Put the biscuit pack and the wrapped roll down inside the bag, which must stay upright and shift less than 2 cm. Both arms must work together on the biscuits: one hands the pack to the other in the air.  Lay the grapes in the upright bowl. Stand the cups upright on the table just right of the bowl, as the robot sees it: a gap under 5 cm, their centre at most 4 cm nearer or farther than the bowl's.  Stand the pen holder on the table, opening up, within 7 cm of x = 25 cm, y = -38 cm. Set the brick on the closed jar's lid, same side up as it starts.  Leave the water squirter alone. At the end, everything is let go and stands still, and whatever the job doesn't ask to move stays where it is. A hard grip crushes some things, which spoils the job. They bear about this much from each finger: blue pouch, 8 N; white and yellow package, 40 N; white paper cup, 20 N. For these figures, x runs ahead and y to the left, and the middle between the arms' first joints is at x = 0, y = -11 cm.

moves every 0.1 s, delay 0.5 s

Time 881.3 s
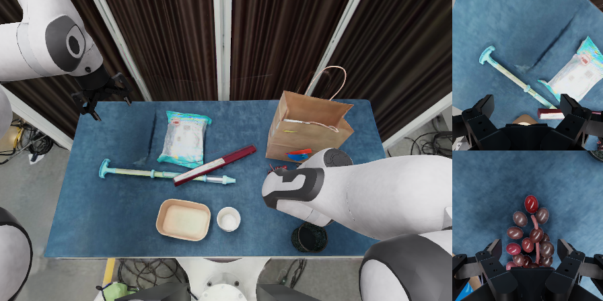C565 R554714309492599509427500432074e556558244 L418655351507598481581505558085e424559248

hold
hold
hold
hold
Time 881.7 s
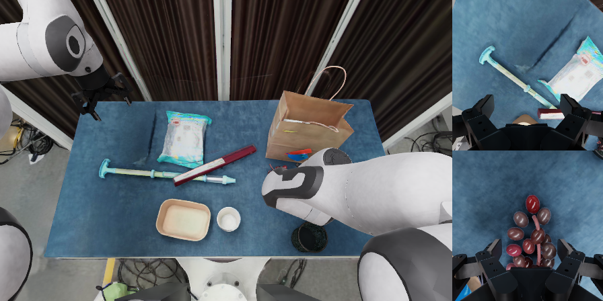C565 R555714309492599508427500432074e556559245 L418655351507598481581505558085e424559248

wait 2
R500498499500501500460
R500498499500501500460
R500498499500501500460
R500498499500501500468
R500499499500501500477
R500500498500501500480
R499477497500500500480
R497454497500498501480
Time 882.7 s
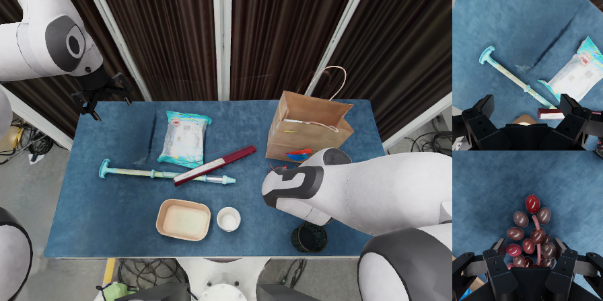C565 R555714309492599508427500432057e556559245 L418655351507598481581505558085e424559248

R497456496
R497465494
R498481491
R498494490
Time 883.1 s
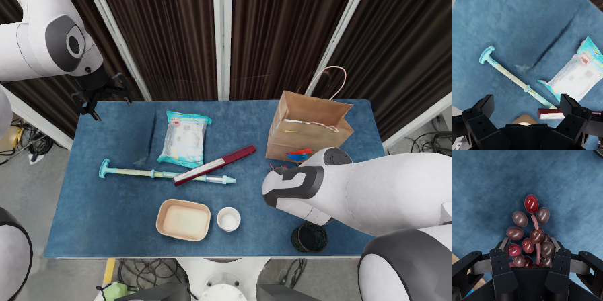C565 R555714310492599509426500432050e556558243 L418655351507598481581505558085e424559248

R499500491
R499501495
hold
hold
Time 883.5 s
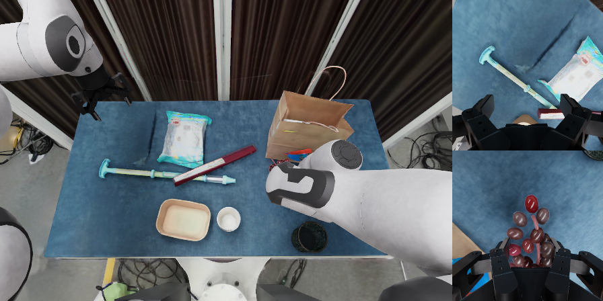C565 R554703311491599511427501431050e555554235 L418655351507598481581505558085e424559248

R500499502
R500499502
R500499502
hold
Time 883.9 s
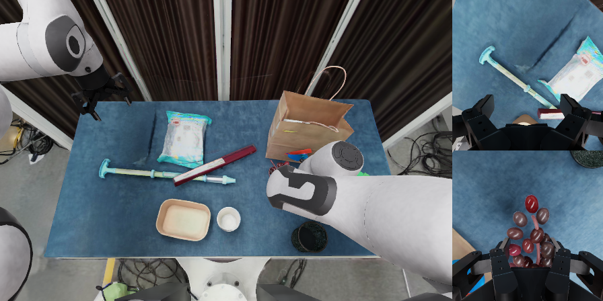C565 R554703308491599509428499431050e555553232 L418655351507598481581505558085e424559248

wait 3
R487482494500496501490
R475464487501492503490
R462450480502488504490
R454442472503486505490
R449444465504485505490
R447449462504485505490
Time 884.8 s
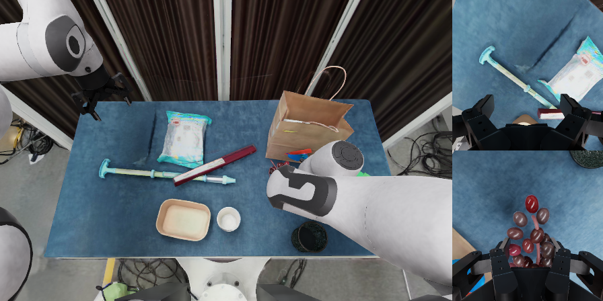C565 R554702308491599508428499431050e555553230 L418655351507598481581505558085e424559248

R451461464504486505490
R455472469504488504490
R459480473504489504490
R473489481503492503490
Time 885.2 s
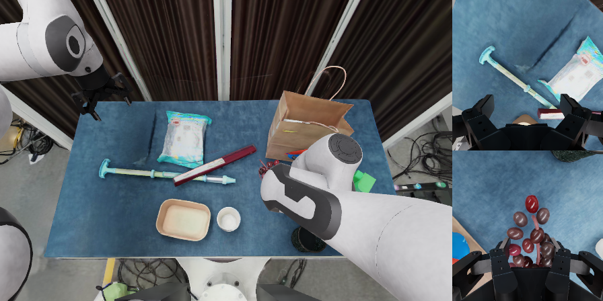C565 R543690305486599507436496424050e554550217 L418655351507598481581505558085e424559248

R471494483502493503490
R468497483502492503490
R460498482503491504490
R469499486502492503490
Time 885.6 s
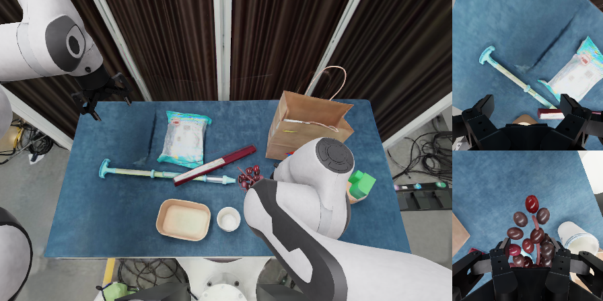C565 R527677296481598507446495416050e554549198 L418655351507598481581505558085e424559248

R468500486503492503490
R466501487504492503490
R460502486504491504490
R469502491504493503490
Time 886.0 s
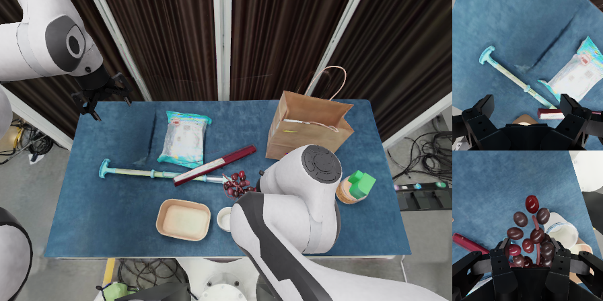C565 R517674292478597507453495412050e555550193 L418655351507598481581505558085e424559248

R467502492505493503490
R464503494505493503490
R458504493505492504490
R466505496504494503490
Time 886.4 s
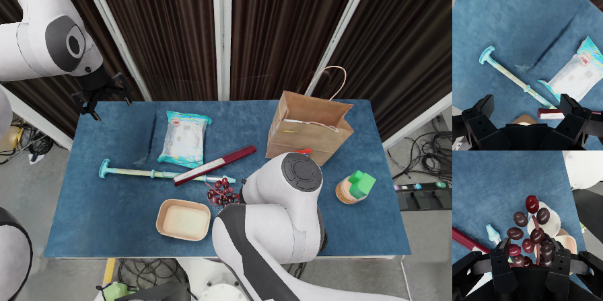C565 R506674287475597505460494409050e555550192 L418655351507598481581505558085e424559248

R464509498504493503490
R461512499504493503490
R454515499505492504490
R463515501504493503490
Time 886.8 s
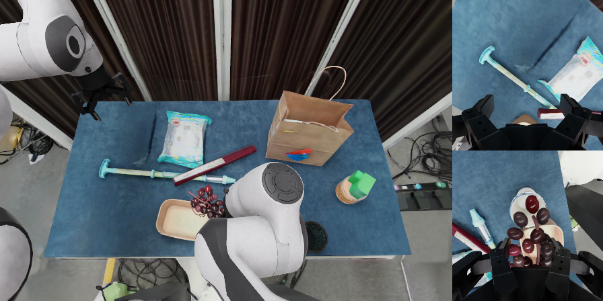C565 R495673282472596505467495406050e556550191 L418655351507598481581505558085e424559248

R466524504504493503490
R467532509504493503490
R465539511504492504490
R469548512504491503490
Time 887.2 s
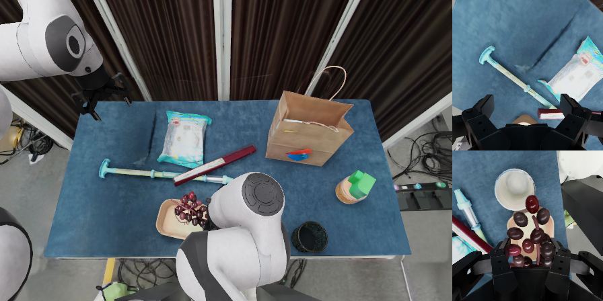C565 R485673279469595506474497404050e555550194 L418655351507598481581505558085e424559248

R474554514504491503490
R480556516505492502490
R486547516504494500490
R492543514504496499490
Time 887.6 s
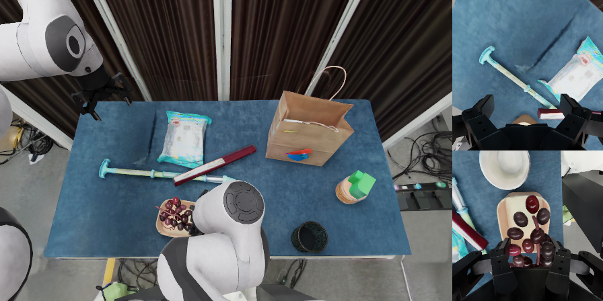C565 R476676277465594506480499402050e551549200 L418655351507598481581505558085e424559248

R495538511503498499490
R497534509503499499490
R499531507503500498490
R500527507503500498490
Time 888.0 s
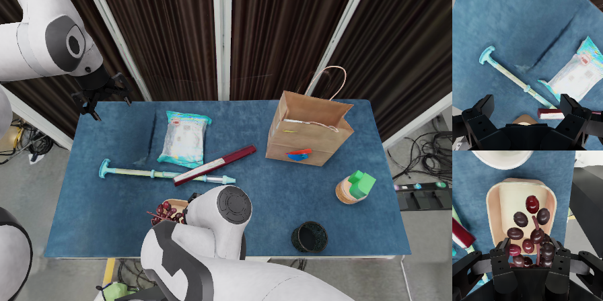C565 R468689278459591504490500401050e540551216 L418655351507598481581505558085e424559248

R501524506503500497490
R502522506503500497490
R503521506503500497490
R504521505503500497490
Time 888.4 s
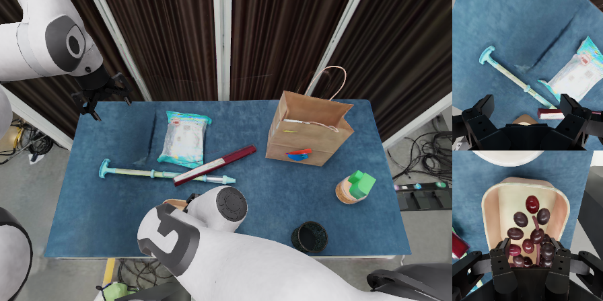C565 R466697280458591504492500400050e533554225 L418655351507598481581505558085e424559248

R504521505502501497490
R505518505502501497490
R505515505502501497490
R505513505502501497490
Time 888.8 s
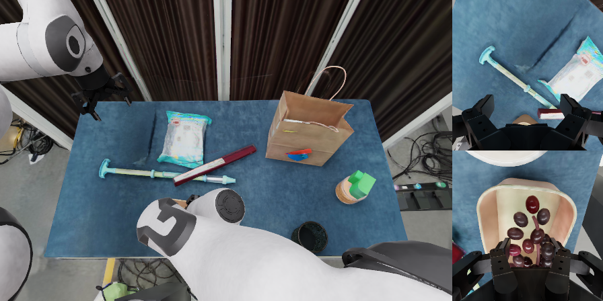C565 R465702280458591504493501400050e530557229 L418655351507598481581505558085e424559248

R506511504502501497490
R506511504502501497490
R506510504502501497490e498506514
R505510503
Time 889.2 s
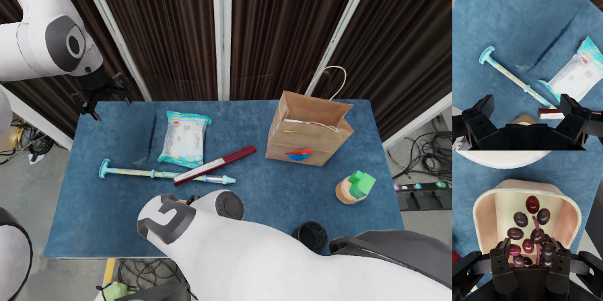C565 R465704280458590504493501400050e528558232 L418655351507598481581505558085e424559248

R503507503
R502504503
hold
hold
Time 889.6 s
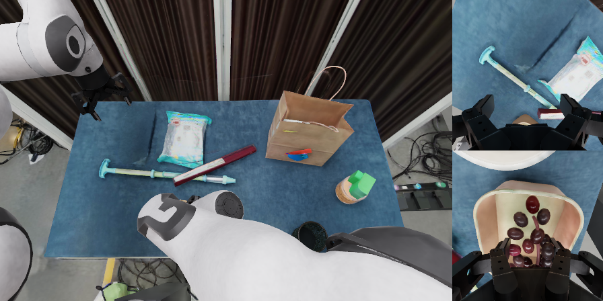C565 R465705281458591505493503400050e528559233 L418655351507598481581505558085e424559248

R499498499
R500498498
R500498499
hold
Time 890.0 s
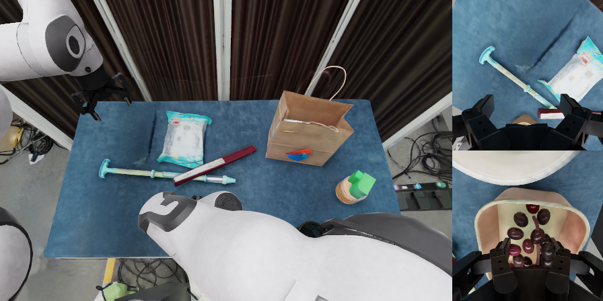C565 R466708282460591506492503400050e527560236 L418655351507598481581505558085e424559248

hold
hold
hold
hold
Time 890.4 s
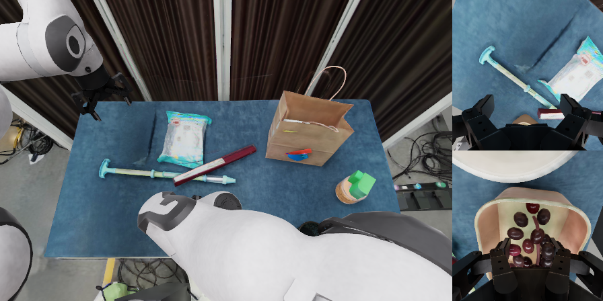C565 R466708282460591506492503400050e527560236 L418655351507598481581505558085e424559248

R501498499500500500514
R501498499500500500509
R501498499500500500509
R501498499
R501477499
R501455499
R510437497
R521427492
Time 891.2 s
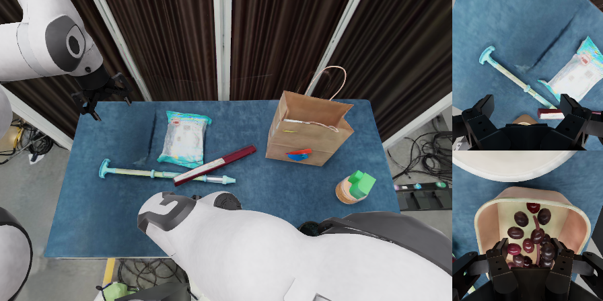C565 R466708282460591506492503400058e528560236 L418655351507598481581505558085e424559248

R538427489
R550431487
R542453487
R530474487
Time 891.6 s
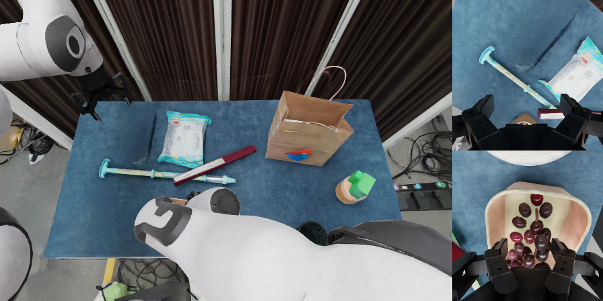C565 R465702284461592507493505400059e531558231 L418655351507598481581505558085e424559248

R516491487
R508501488497500499500
R504505491496499499500
R502504493497499499500
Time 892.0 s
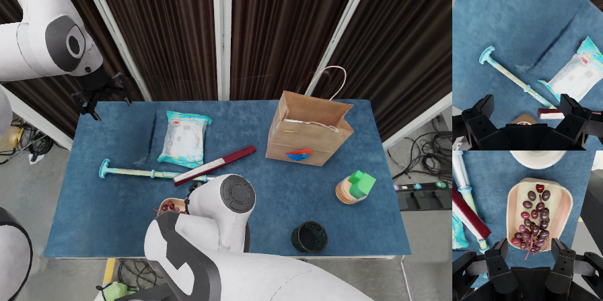C565 R471681285459591508493506400059e543550212 L418655351507598481581505558085e424559248

R501502496
hold
hold
hold
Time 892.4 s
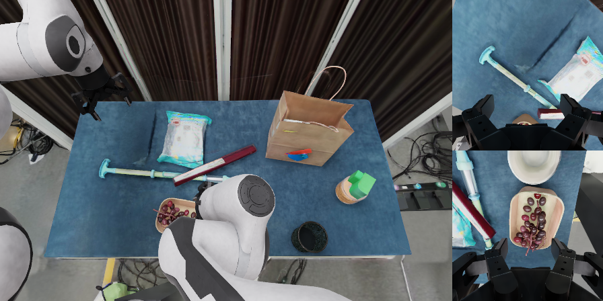C565 R477676283459591509492506400059e549549202 L418655351507598481581505558085e424559248

hold
R498499499
R498499499
hold
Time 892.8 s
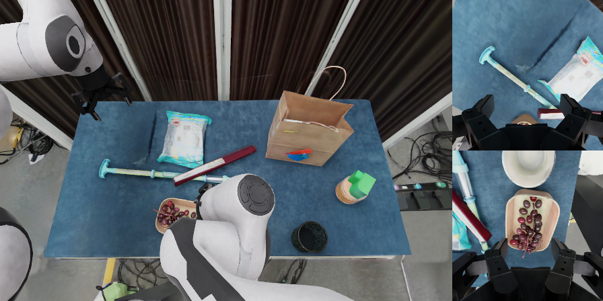C565 R477677282460591506493504400059e550549202 L418655351507598481581505558085e424559248

hold
hold
hold
hold
hold
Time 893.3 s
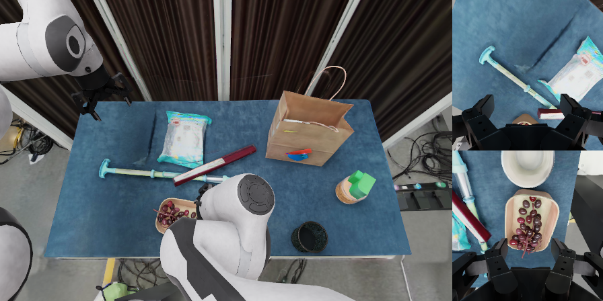C565 R477677281460591506493504400059e550549202 L418655351507598481581505558085e424559248

hold
hold
hold
hold
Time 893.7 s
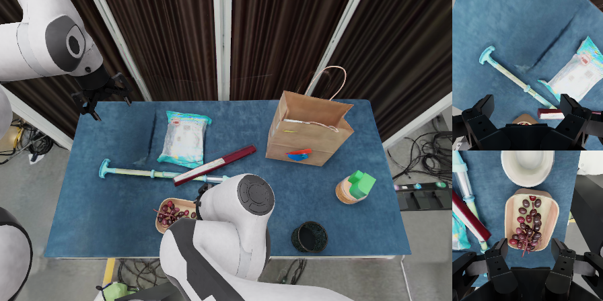C565 R477677281460591506493504400059e550549202 L418655351507598481581505558085e424559248

done
